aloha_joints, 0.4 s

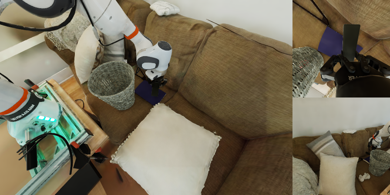R joints -10 68 -14 -87 33 143 102, 573 -235 72, -6 13 -99, 53 -83 -14, 50. Camera 222 -531 719, 31 39 -87, 65 -75 -10
[-0.176, 1.193, -0.243, -1.511, 0.574, 2.496, 1.776, 0.57]

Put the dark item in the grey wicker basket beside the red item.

[-0.103, 0.861, -0.300, -1.807, 0.457, 2.451, 1.613, 0.11]
